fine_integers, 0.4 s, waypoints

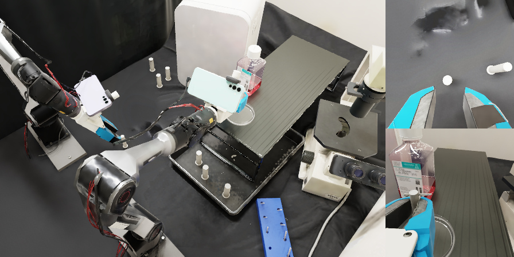R 467 -200 233, 94 10 -32, 10 -99 0, 11. L 138 59 86, 42 -14 -90, -29 -96 1, 32. Camera -108 -562 904, 44 44 -79, 71 -71 0
46706,-19984,23273,-24979,-1310,-17995,1103,13770,5927,8638,29574,-4271,6852,3216

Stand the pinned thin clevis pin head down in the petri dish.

46933,-21448,23840,-24929,-865,-18448,0,13769,5899,8640,29561,-4275,6853,3324
